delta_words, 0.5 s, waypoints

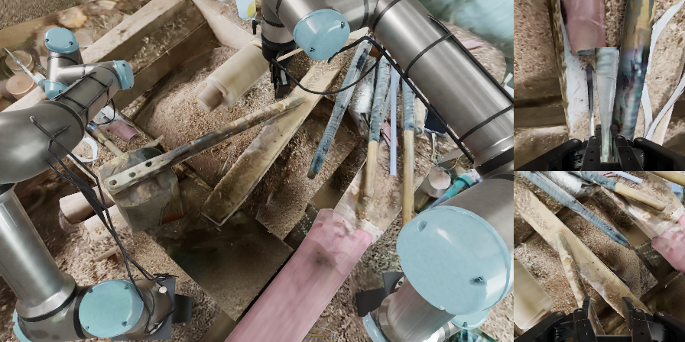R 39 621 518, 0 100 0, 18 0 -98, 46. L -638 881 690, -34 94 9, -61 -15 -78, 14. Camera 968, -2 91 42, 100 2 0

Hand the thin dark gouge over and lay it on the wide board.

R right 0 open 1 L left 1 down 56 tipaway 0 close 14
